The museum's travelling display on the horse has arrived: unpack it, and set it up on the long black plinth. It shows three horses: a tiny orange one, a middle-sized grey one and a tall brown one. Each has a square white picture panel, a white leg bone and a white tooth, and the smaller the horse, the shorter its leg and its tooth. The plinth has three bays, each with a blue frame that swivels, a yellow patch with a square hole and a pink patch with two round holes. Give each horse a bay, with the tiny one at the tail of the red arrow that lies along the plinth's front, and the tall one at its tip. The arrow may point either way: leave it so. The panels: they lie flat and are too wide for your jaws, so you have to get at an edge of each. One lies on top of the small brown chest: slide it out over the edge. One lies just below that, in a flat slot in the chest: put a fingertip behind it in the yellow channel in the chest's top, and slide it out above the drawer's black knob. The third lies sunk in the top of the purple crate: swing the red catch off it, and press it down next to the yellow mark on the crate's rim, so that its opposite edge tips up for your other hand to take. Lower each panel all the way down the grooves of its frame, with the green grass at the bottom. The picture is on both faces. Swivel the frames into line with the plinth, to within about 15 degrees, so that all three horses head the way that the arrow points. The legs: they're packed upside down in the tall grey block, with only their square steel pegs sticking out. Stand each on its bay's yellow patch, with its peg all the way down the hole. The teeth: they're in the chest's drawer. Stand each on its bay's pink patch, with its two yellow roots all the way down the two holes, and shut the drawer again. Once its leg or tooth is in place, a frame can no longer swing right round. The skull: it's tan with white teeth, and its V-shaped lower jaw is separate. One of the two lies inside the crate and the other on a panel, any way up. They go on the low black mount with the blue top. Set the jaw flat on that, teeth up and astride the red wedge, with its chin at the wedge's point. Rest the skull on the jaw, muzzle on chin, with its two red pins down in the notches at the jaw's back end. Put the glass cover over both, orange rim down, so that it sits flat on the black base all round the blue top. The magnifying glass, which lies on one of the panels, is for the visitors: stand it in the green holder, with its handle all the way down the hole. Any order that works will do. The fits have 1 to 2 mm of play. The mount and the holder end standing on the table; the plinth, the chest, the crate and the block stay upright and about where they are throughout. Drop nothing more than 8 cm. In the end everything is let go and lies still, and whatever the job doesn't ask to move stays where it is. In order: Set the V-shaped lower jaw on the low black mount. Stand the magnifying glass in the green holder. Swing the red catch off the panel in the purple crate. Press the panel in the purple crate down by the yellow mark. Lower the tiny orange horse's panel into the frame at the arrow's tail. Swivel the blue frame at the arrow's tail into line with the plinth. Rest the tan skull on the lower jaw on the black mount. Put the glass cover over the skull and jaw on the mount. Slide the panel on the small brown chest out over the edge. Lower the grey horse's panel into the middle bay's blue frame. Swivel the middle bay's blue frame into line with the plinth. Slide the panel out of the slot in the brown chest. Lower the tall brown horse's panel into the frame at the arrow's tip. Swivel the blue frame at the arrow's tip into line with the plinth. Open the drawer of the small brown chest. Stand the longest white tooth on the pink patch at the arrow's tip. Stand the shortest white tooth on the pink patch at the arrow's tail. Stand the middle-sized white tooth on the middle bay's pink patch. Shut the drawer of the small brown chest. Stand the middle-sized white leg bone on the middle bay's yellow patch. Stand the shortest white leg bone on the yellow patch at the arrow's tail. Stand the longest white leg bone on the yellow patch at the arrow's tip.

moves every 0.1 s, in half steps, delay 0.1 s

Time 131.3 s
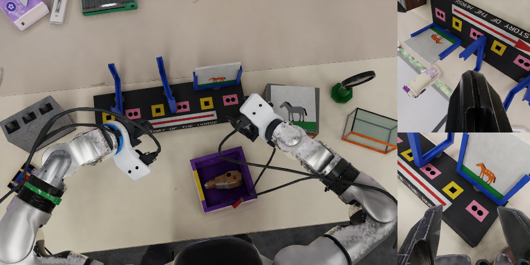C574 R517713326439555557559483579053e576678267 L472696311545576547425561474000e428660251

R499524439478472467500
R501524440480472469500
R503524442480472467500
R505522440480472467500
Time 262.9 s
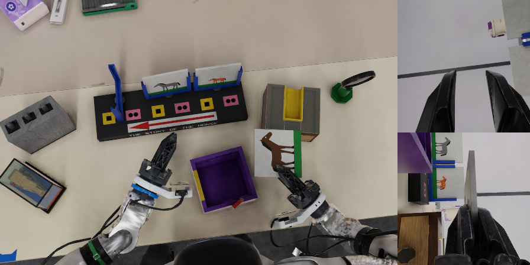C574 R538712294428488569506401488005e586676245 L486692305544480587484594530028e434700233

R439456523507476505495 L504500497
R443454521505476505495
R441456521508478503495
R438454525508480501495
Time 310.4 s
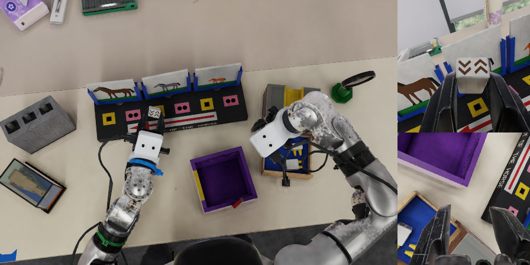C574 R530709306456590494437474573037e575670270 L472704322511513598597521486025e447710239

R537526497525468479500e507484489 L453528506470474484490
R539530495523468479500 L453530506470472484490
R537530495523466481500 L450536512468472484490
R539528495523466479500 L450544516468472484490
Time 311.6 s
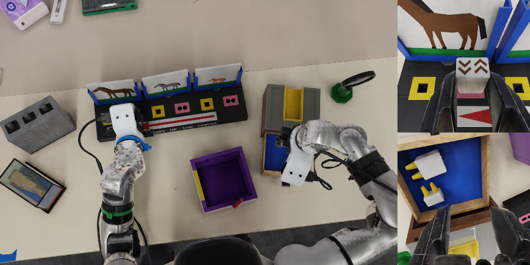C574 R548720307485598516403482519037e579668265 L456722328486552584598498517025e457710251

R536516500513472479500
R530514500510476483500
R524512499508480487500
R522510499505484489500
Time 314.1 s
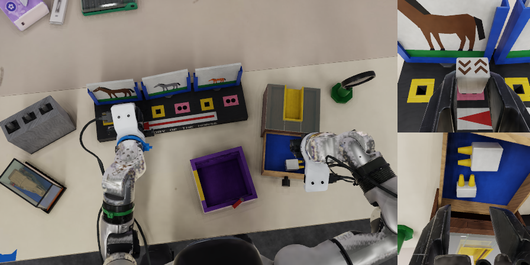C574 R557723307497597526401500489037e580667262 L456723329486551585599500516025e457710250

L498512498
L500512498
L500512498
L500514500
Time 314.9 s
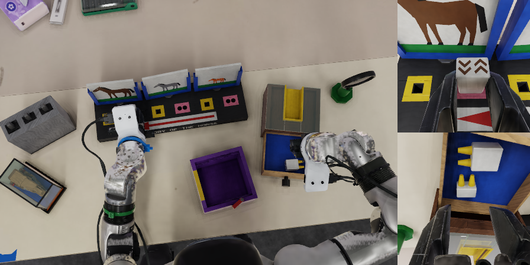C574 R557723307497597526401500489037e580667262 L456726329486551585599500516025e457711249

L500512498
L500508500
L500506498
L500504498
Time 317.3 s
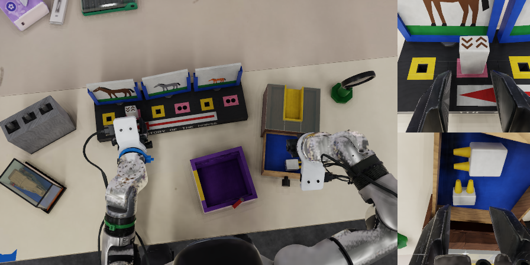C574 R556728308496597526401499489037e579670264 L457727323485550585599501517037e457713244

R503520506 L502502496
R503520506 L502502496
R501516504
R503516504
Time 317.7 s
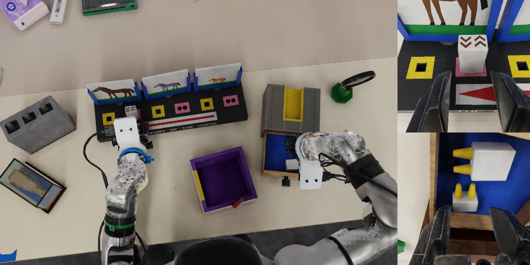C574 R556732309496597526401499489037e579672265 L457727323485551585599500517037e457713244

R501516504
R501514504
R502508502
R502504502
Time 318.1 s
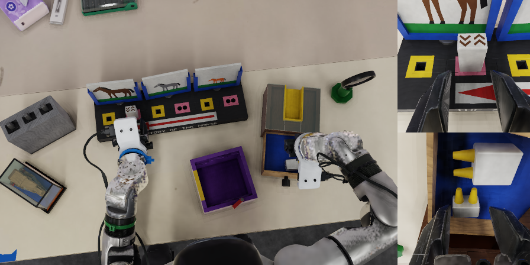C574 R556733310497597526401499489037e578673265 L457727323486551585599500517037e457713243

R502504500500500500462
R502504500500500498462
R502504500500500498476
R502504500500500498476
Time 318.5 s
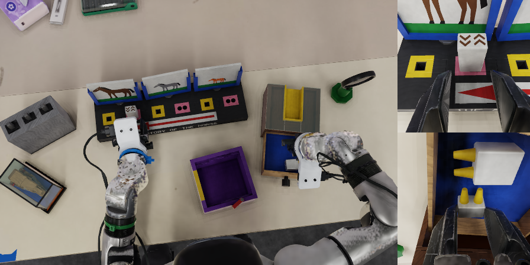C574 R556734310496596526401499489024e578673265 L457727323486551585599500517037e457713243

R500504498500500500476
R500502498
hold
R502502496
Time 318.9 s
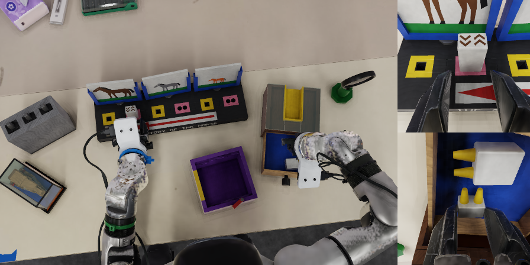C574 R556734311497596527401499490024e578673265 L457727323486551585599500517037e457713243

R502502496
hold
hold
R500472498
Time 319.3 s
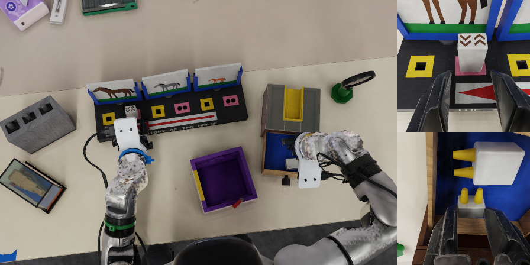C574 R556734311496596527401499490024e578673265 L457727323486551585599500517037e457713243

R500442498
R494440497
R490458497
R499470494501514504490
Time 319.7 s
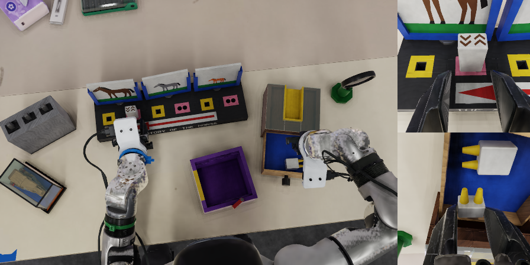C574 R558728309499597525401502490024e579670264 L457727323486551585599500517037e457713243

R509468493501530506490
R513474496499542506490
R513482496498546504490
R512490498498546504490
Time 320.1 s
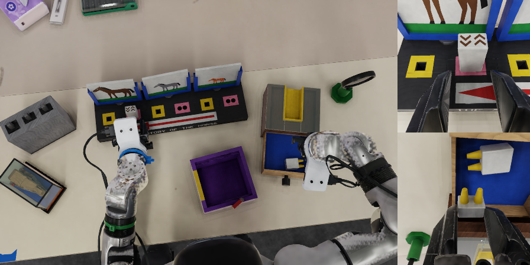C574 R561724307503597523400502507024e581667262 L457727323486551585599500517037e457713243

R514490498498548502490
R514490498498548502490
R514490498498548502490
R516490498498546502490
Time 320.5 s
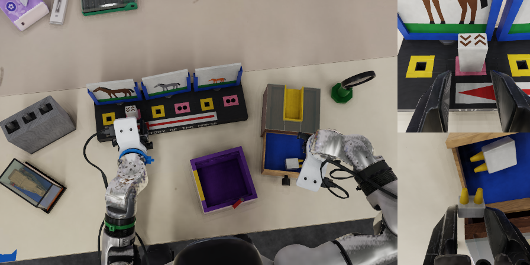C574 R564724305510598519406504533024e581667261 L457727323486551585599500517037e457713243

R514492498498546502490
R516492498498548500490
R516492498498548500490
R516492500500548500490
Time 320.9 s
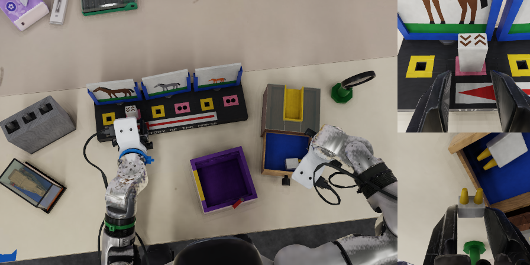C574 R568724304516598512418506557024e581667260 L457727323486551585599500517037e457713243

R516492500500548500490
R516494500500548500490
R518494500500548500490
R516498498502548500490
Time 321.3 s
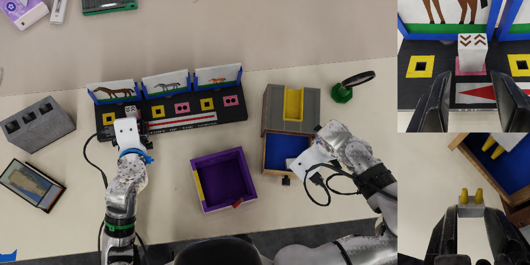C574 R571724302521598505437509577024e581667260 L457727323486551585599500517037e457713243

R516500498502548500490
R514500498502548500490
R514500500502548502490
R516502498504548500490
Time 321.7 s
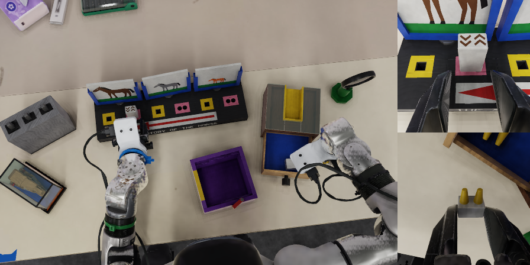C574 R574725301522597498460511591024e581668260 L457727323486551585599500517037e457713243

R519504496504548500490
R519504496504548500490
R517502496504548500490
R517502496506548499490
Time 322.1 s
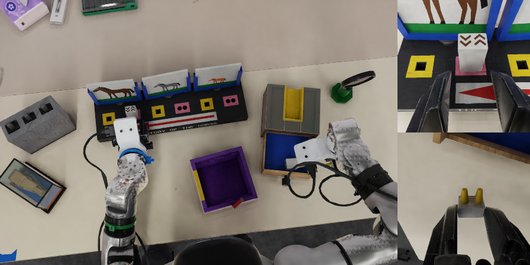C574 R578726299522597492486511598024e581669260 L457727323486551585599500517037e457713243

R519500494506548499490
R517500494506548499490
R517500496506548501490
R517500496508548499490
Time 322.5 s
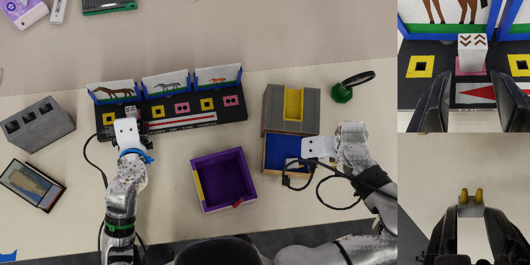C574 R581728296521597487514511598024e581669260 L457727323486551585599500517037e457713243

R519498494508548499490
R519498494508548497490
R519498494508548497490
R517500494508548497490e497494506
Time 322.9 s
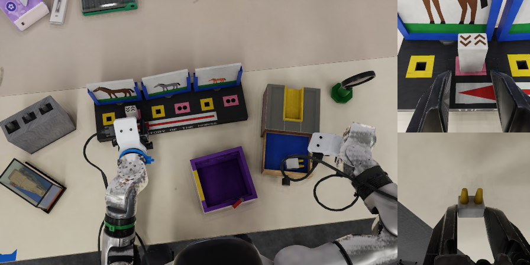C574 R584729293519597483540508591024e581670260 L457727323486551585599500517038e457713243

R517500494508548497490e497494506
R518506486505550495490
R520508484503548492490
R511504493503532494490
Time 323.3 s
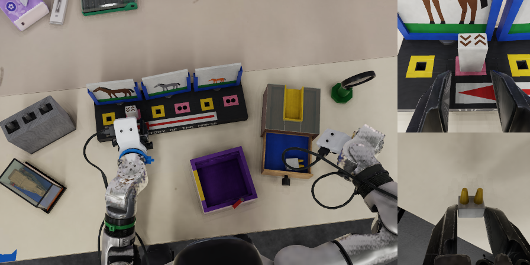C574 R587730291516597480564505577024e581670261 L457727323486551585599500517038e457713243

R508502497505526495490
R506504497505524495490
R504506497505526495490
R506504499505524495490
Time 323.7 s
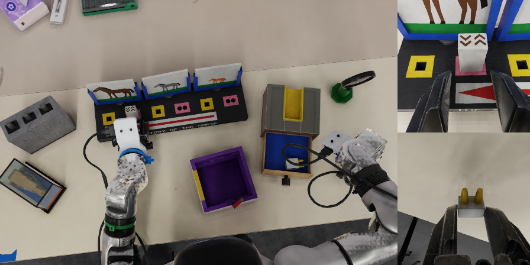C574 R588732289516596477575503566024e581672261 L457727323486551585599500517038e457713243

R506504499504516497490
R506504499504508499490
R504502502506504501490
R501496506
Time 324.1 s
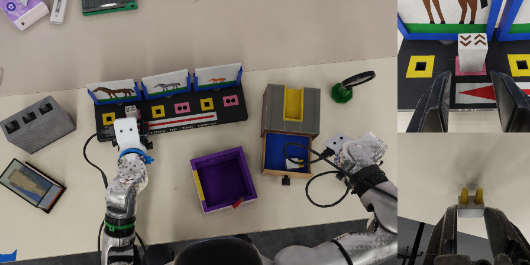C574 R589734287517596476580501560024e581673261 L457727323486551585599500517038e457713243

R501494510
R503492510
R501494508
R501494508
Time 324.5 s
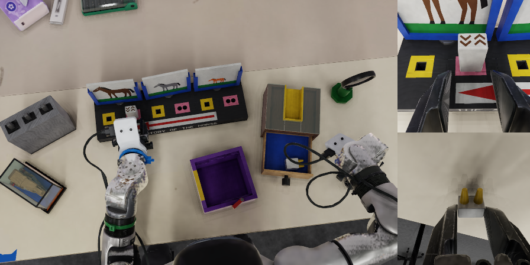C574 R589734287516596477580501559024e581673261 L457727323486551585599500517038e457713243

R501494508
R501496504
R502496502
hold
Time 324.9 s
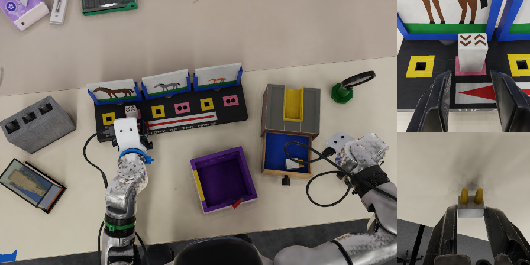C574 R589734288516596478581500559024e581673261 L457727323486551585599500517038e457713243

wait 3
R500504502
R498508502
R498512502
R498514502
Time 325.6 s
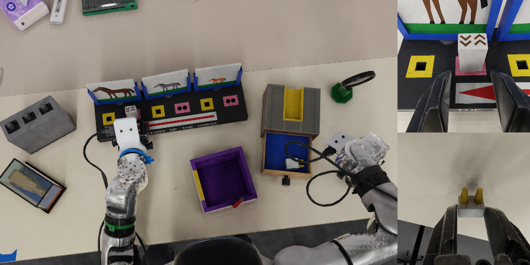C574 R589734288516596479581500559024e581673261 L457727323486551585599500517038e457713243

R498512500
R498510500
R498510498
R498510498
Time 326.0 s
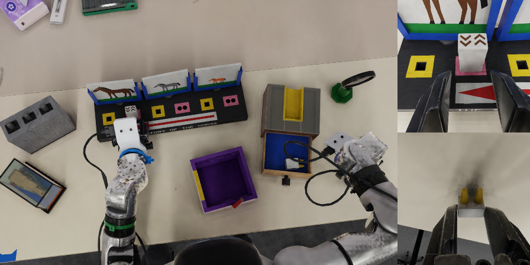C574 R589735288516596479581499559024e581674261 L457727323486551585599500517038e457713243

R498508498
R498508500
R496506498
R496506498
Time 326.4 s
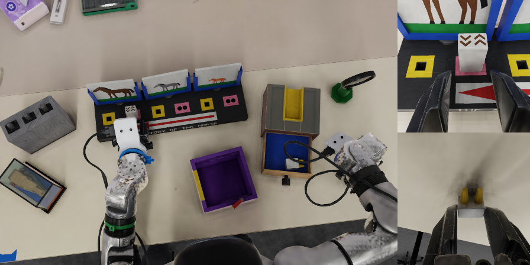C574 R589736289516596479581499559024e581675261 L457727323486551585599500517038e457713243

R498504498
R498504498
R498504498
R498502498
R498502498
R498502498
hold
R500502498498498500514
R500502498498498500514
R498502498498500500512
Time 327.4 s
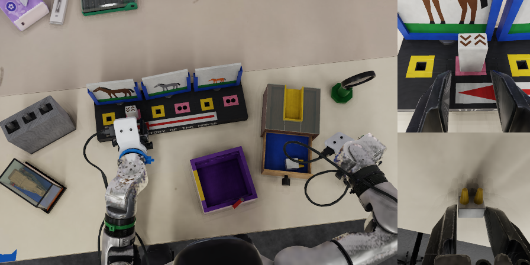C574 R589737288516596479581500559030e580675261 L457727323486551585599500517038e457713243

hold
hold
R501498504
R501498504
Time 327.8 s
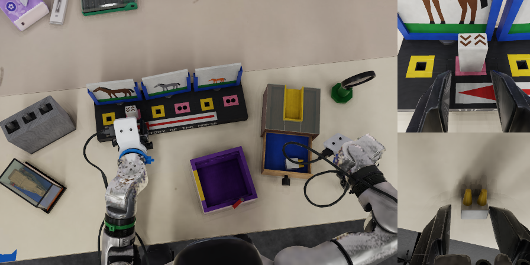C574 R589737288516596478581500559036e581675261 L457727323486551585599500517038e457713243

R514492484
R527486463
R524478467506504517500
R507476489510508533500
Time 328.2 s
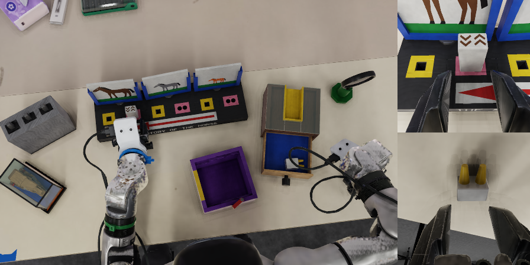C574 R593735283517596476581500558036e582673258 L457727323486551585599500517038e457713243

R505478509517510540506
R506484517521510543506
R507488521525508541500
R507490525529506540500
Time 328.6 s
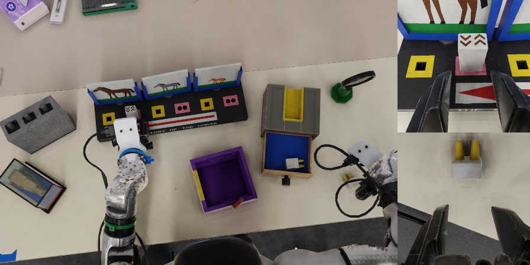C574 R595733282495598483583513554042e584668253 L457727323486551585599500517038e457713243

R507490523532504538500
R509490523534504536500
R509490521536504533500
R506492519538502531500
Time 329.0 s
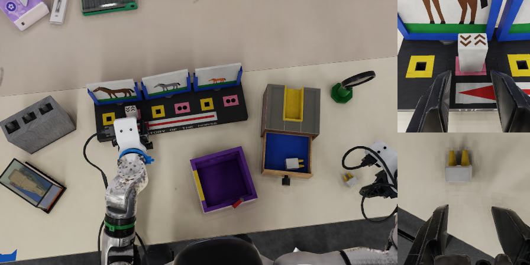C574 R596732285473596499581523554042e585669251 L457727323486551585599500517038e457713243

R504494517541502529500
R502492516545502526500
R504490513546502522500
R502488512548502520500
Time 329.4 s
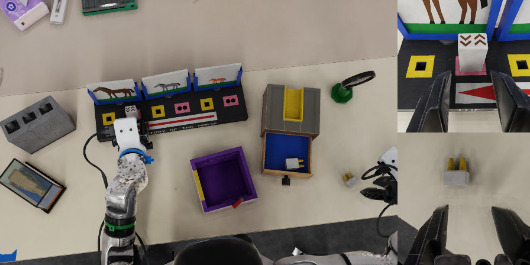C574 R597733285457588519577525559042e585673248 L457727323486551585599500517038e457713243

R501490508548504520500
R506488503548506516500
R504488497549508512500
R505488495549508510500
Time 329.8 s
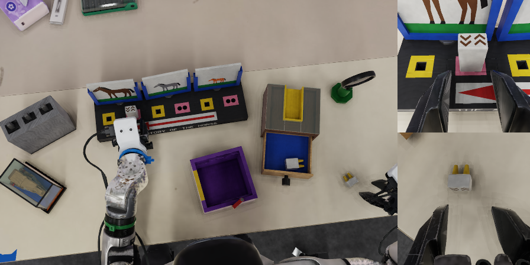C574 R596734285447575541576519563042e586679243 L457727323486551585599500517038e457713243

R503486492547510510500
R503488492541510507500
R505488489532508502500
R505490489526508501500
